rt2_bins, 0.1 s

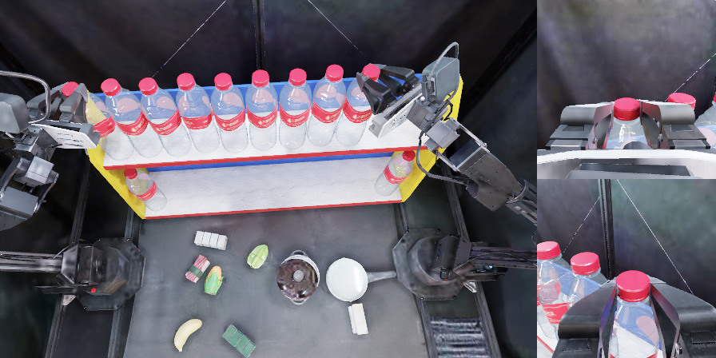R 249 -191 551, 81 59 -2, 59 -81 2, 21. L 230 332 557, 99 -17 0, -17 -99 1, 23. Camera -169 -8 1038, 41 0 -91, -3 -100 -1

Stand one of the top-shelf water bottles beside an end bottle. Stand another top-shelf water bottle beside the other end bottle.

0 128 128 130 128 128 128 255 128 128 129 127 128 128 255
